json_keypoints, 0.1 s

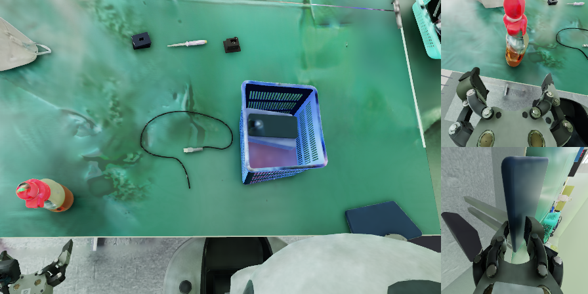R 94 -375 11, 79 17 -59, 58 12 81, 32. L 116 528 138, 88 15 -46, 17 -99 0, 115. Camera 151 195 853, 26 -10 -96, -3 -100 10
{"right": {"points": [-1.1, -394.7, 82.0, 78.9, -377.9, -9.5, 108.7, -371.7, 32.1]}, "left": {"points": [10.4, 509.5, 192.7, 127.3, 461.1, 138.2, 104.0, 594.4, 137.9]}}

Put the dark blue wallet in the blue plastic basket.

{"right": {"points": [-2.5, -395.4, 87.2, 88.0, -376.7, 10.1, 99.3, -374.3, 26.5]}, "left": {"points": [10.4, 509.3, 192.7, 127.3, 461.2, 138.1, 104.0, 594.2, 138.0]}}
